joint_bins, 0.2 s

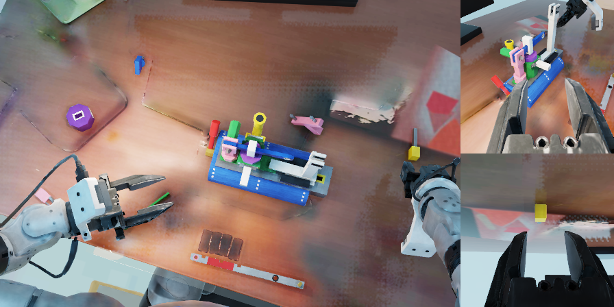R joints -82 -64 124 12 -59 -3 3, 358 -241 55, 59 8 -80, -13 99 0, 36. L joints -26 103 -91 -22 -65 -55 -22, 197 132 155, 55 -82 -16, -82 -56 6, 36. Camera 97 3 961, 22 6 -97, 26 -96 0

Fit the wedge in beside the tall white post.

130 131 128 135 128 127 124 114 128 128 128 128 128 128 128 109
